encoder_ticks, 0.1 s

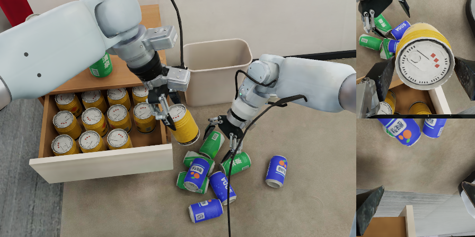R joints 40 56 -115 70 -120 -19 62, 467 -173 310, -28 50 -82, -93 -34 11, 94. L joints 126 78 -86 -67 -65 16 76, 476 -65 528, -28 -34 -90, -91 38 14, 66. Camera 86 1 1193, 50 -9 -86, -17 -98 0
2504,2687,741,2839,686,1837,2750,94,3487,2930,1066,1281,1305,2233,2913,66

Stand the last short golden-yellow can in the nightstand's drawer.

2470,2732,753,2819,588,1811,2715,93,3442,2948,1076,1290,1359,2188,2951,25
